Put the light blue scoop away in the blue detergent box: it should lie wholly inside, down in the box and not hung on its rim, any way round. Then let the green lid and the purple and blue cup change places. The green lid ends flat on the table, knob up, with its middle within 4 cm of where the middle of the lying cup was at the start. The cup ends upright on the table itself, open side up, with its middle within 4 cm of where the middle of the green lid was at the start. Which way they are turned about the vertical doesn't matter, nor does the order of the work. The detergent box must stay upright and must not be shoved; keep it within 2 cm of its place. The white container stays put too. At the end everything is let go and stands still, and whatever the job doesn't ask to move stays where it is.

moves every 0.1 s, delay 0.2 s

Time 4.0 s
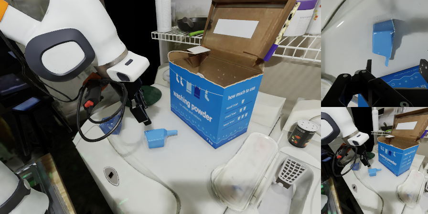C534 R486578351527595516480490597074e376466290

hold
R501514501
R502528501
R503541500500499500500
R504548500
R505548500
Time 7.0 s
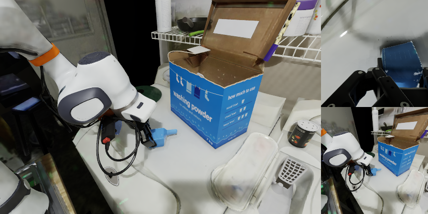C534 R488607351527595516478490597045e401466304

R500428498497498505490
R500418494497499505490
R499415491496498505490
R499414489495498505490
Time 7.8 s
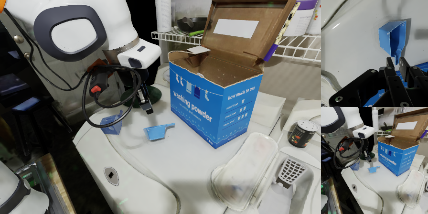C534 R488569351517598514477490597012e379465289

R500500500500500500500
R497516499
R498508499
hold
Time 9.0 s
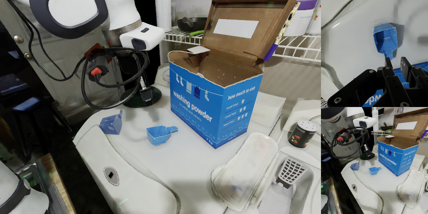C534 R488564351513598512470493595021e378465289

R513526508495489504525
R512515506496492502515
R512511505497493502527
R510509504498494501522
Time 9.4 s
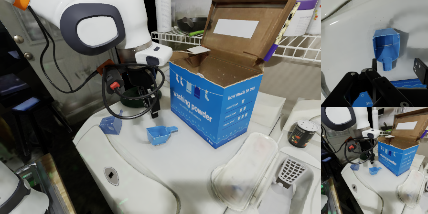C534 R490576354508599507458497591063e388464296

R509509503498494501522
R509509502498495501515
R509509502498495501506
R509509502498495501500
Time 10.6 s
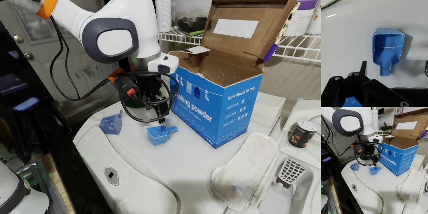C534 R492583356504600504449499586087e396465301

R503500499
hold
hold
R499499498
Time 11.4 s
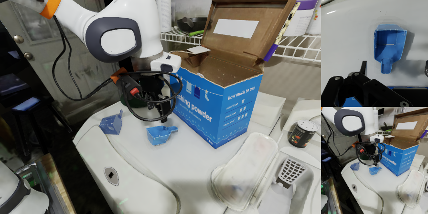C534 R494583356504600504448499585087e397465302

R499499499
hold
hold
R499512499
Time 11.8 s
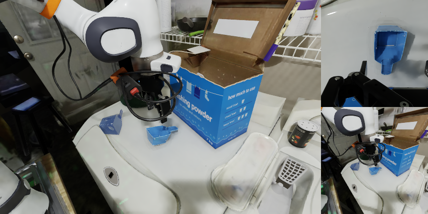C534 R494583356504600503448499585087e398465302

R499525499
R500536499
R501542500
R502535501
R502531502
R503526502502500498500
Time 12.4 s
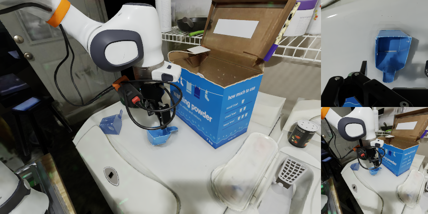C534 R493589355503600502448500585087e400465304

R502523502502500498500
R502517502502500498500
R501516502503500498500
R501514503503500498500
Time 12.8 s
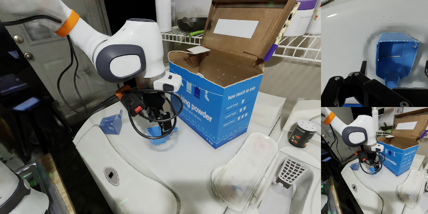C534 R493597355502600501448501585087e404466307

R501514502503500498500
R500514502503500498500
R500514502503500498500
R500515503503500498500
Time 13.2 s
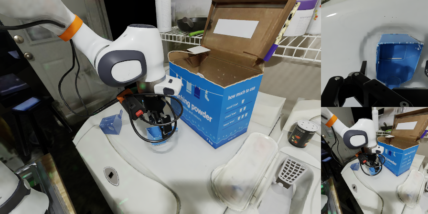C534 R493600355503600501448501585087e406467308

R500513503503500498500
R500511503503500498500
R500508503503500498500
R500506503503500499500
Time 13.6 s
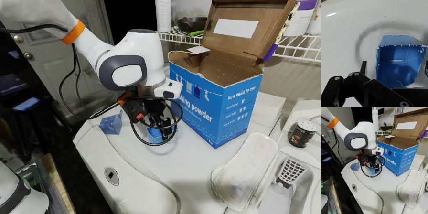C534 R494603355503600501448501585087e408467309

R500505503503500499500
R500505503503500499460
R500504502503500499460
R499503501502500499460
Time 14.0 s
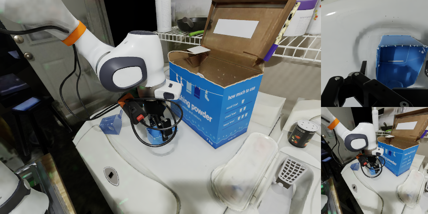C534 R494604355503600501447501585087e408468310

R499502500501500499460
R500500500500500500460
R499501499500500500460
R499501499500500500460
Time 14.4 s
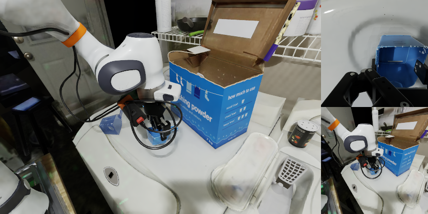C534 R494605356504600503447500585061e408468310

R499501499500500500460
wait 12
R498486499500501501490
R498472499500502502490
R499456498499503502490
R499442498499504503490
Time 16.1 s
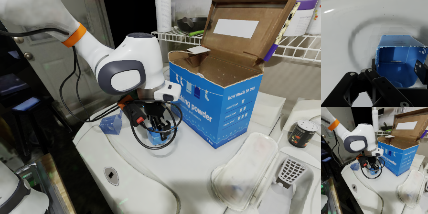C534 R494604356505600503447500585061e408468309

R501429496499505503490
R501421494498506502490
R502415492498506502490
R502412490497506502490
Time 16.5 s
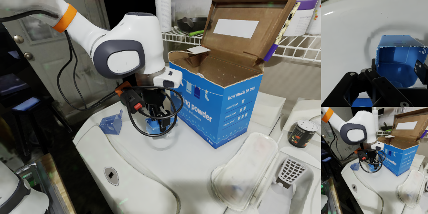C534 R494591356503600504449498586061e402466305

R503411489496506502490
R503412488496506502490
R506414488495506502490
R509416489495507502490
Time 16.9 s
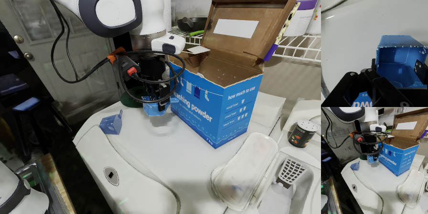C534 R495567355501600505451496587061e393465298

R521424493494507502490
R532431497494507503490
R541448502494507503490
R548463507494507503490
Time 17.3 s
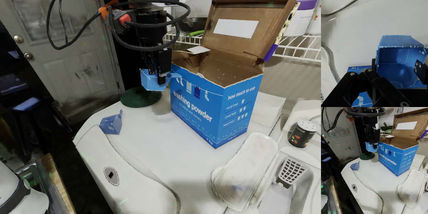C534 R496547354500600505454495589061e390464296

R551474510494506504490
R539483508495506504490
R539489511496506505490
R539492514496507505490
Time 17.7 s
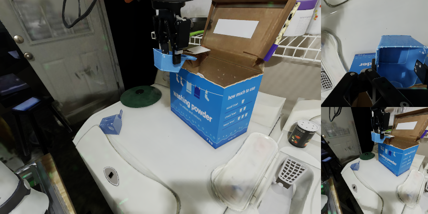C534 R509534356500600503456498590061e400465303

R543493517497507504490
R546497520496508504490
R547502521496508504490
R545504521496508505490
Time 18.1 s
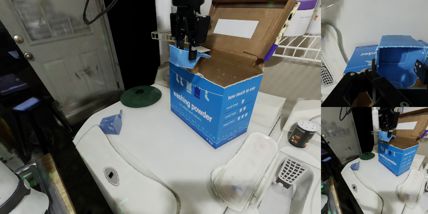C534 R519534361498600501459498591061e411469310

R537502517497507504490
R533500515497507503490
R528497512497507503490
R524495510497507503490
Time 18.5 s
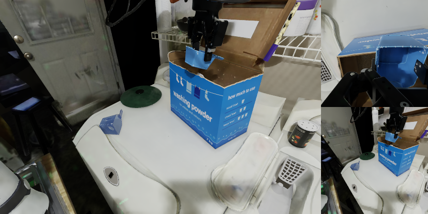C534 R531538367495600500462498592061e425476319

R520494509498506502490
R517494507498506502490
R514494505498506502490
R511493504498506502490
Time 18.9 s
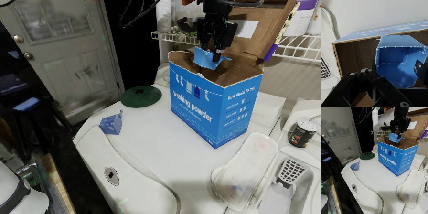C534 R538540371494600500464498593061e433483323

R510493504498505502490
R509493504498505502490
R508494503498505502490
R506494502498505501490
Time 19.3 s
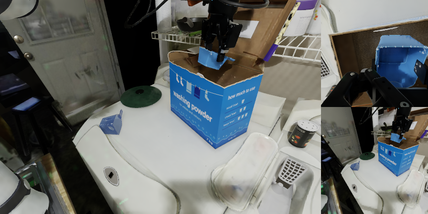C534 R541540372493600499465498594061e437487325

R504493501498505501490
R501492499498505501490
R499490498498505501490
R498490497498505501490
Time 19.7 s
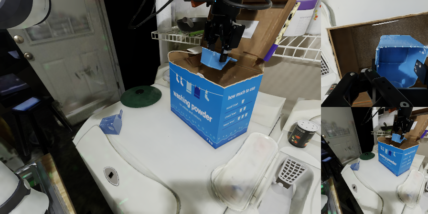C534 R543541374493600499465498594061e440490327

R497491497498505502490
R498492498499504501490
R500494499
R501496500
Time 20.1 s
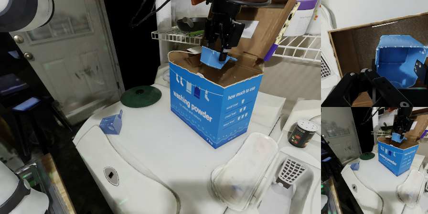C534 R543540373491600498468499595061e441492327

hold
hold
hold
hold
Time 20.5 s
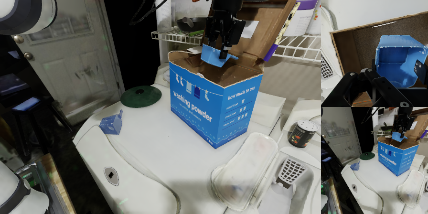C534 R543539373491600498470499595061e442493327

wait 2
R500515499499500501490
R501530499
R502544499499500503490
R503552499
R503539500
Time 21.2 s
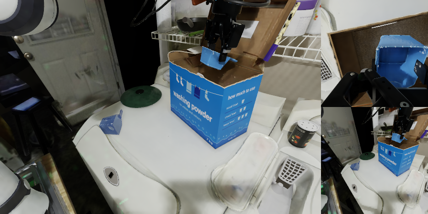C534 R543542373490599498470499595061e443493328

R502538500500500501490
R501538500500500501490
R501529500
R501534500500500500490
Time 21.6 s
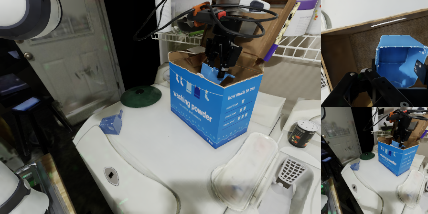C534 R544555373486599496470500596061e444495328

R501539500500500501490
R501544500
R501545500
R500536500
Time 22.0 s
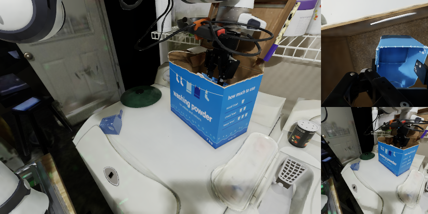C534 R544565373484599495471500596061e445496329

R499530500
R498523500
R498520499
R498518499
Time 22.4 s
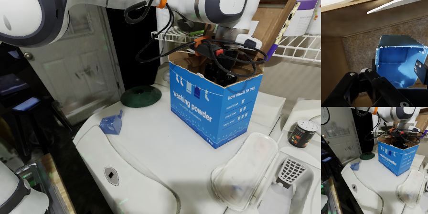C534 R544576373483598495471500596061e446498330

R498517499
R497518499
R497520499
R497521499
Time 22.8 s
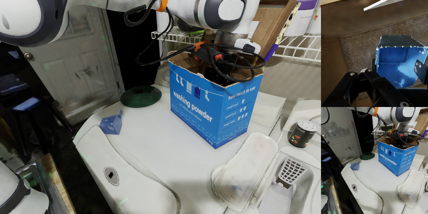C534 R544579373483598495472500596061e446498329

R497522499
R496522500
R497519500
R497517500
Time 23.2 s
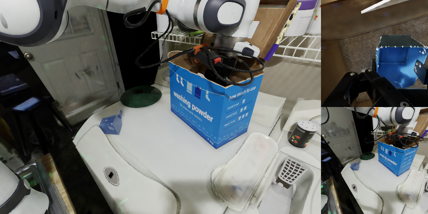C534 R544581373484599495472500596061e446498329

R497515501501498499490
R497514501501498498490
R498513501501498498490
R497513501
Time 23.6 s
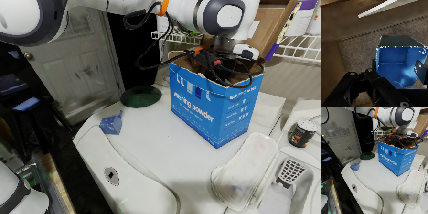C534 R544582372484599495473500596061e446497329

R497512500
R497512500
R497512501
R497512500501504499490
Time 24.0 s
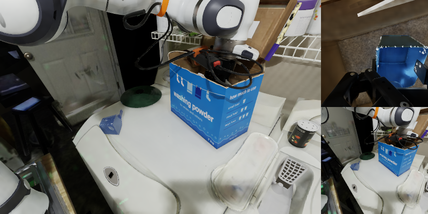C534 R544583373484599495473500596061e445497329

R497513500501509499490
R498512500501515499490
R499509501501518499490
R500506500501513498490
R501504499501508498490
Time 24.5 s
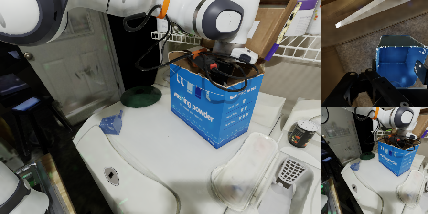C534 R543585373483599496479500598061e446497329

R501503499501504498490
R500503498501503498490
R500503498
R500503498
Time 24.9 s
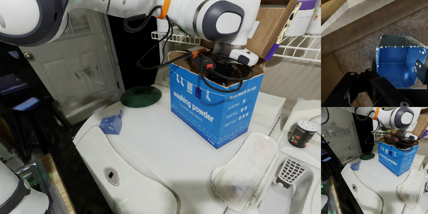C534 R543585373483599497489501599061e446497329

R499502498
R497500499
R496497500
R496496500
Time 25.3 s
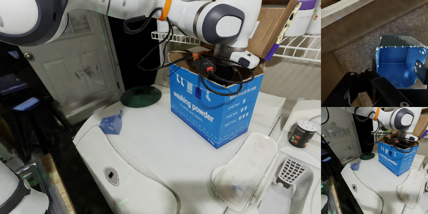C534 R544587373484599499491500600061e446497329

R497497500
hold
hold
R501502500
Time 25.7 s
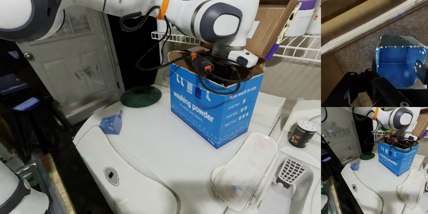C534 R543586373485599499491500600061e444496329

R502502500
R502501500
R502501501
R502501501
R502501501
R502501501
R502501501
R502501501
R502501501
R502501501
R502501501
R502500501
R502499500
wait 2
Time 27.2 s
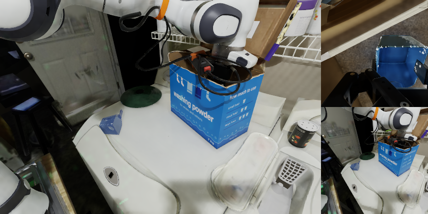C534 R543586373485599499491500600061e444496329

hold
hold
hold
hold
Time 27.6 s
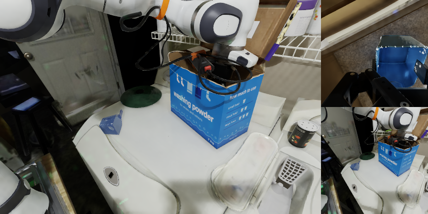C534 R544586373485599499491500600061e444496329

R499500499500499501527
R499500499500499501527
R499500500500499501527
R498500500500500501521
R498500500500500501511
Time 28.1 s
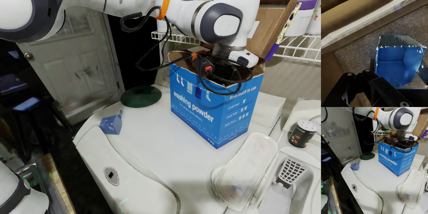C534 R544586373485599499491500600071e445496329

R497499500
R498499500
hold
hold
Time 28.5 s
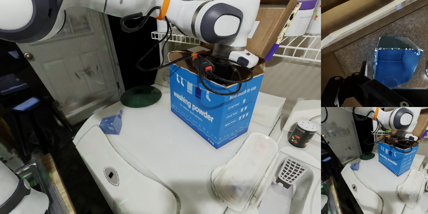C534 R544586372485599499491500600087e445496329

hold
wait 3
R500481501501497498500
R501462501501493497500
R500444500501491496500
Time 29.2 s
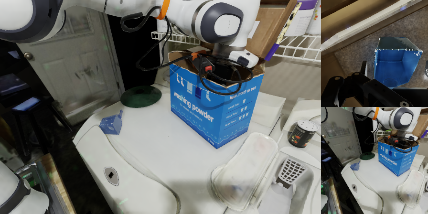C534 R544586373484599499491500600087e445496329

R499432499501489495500
R498427496500489494500
R497426494499489494500
R495427492499488494500
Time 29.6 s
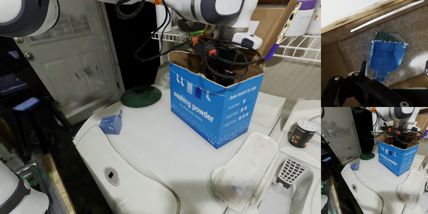C534 R545571374488599501482497598087e442493328

R495428492498488494500
R486440487498491494500
R477451484498494495500
R465471480498497496500
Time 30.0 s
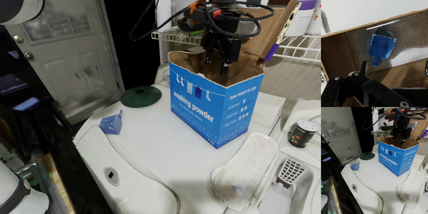C534 R543549374493600502471496596087e438488325

R455488476497500498500
R448500474497502498500
R446507475498503497500
R444510477498504497500
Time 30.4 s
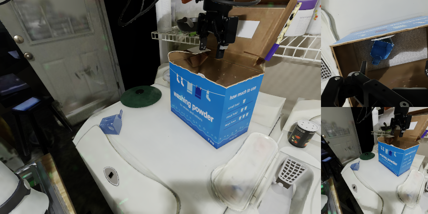C534 R537538371495600502468497595087e432481322

R442511477498505497500
R456510482498504496500
R457513485499505495500
R456517488499505495500
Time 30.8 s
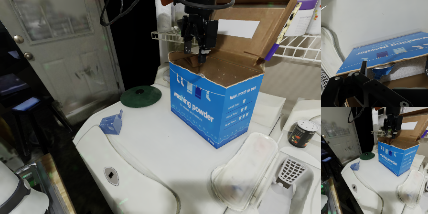C534 R524539365493600501470497595087e419473315

R454520489499505495500
R451523492498505495500
R450526495498506495500
R450527498499506495500
